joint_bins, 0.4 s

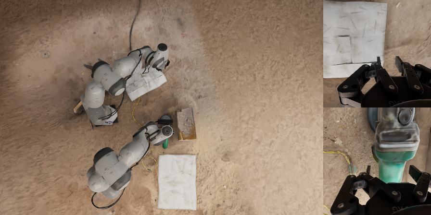R joints 39 21 -12 -132 10 152 124, 468 -25 49, -1 0 -100, 97 -25 -1, 87. L joints 19 29 9 -106 -6 134 103, 573 543 116, 1 -1 -100, 94 34 0, 39. Camera 431 -49 1406, 4 18 -98, 98 -22 0

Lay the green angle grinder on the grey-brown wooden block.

127 133 130 129 130 132 126 254 128 124 128 128 129 123 127 110
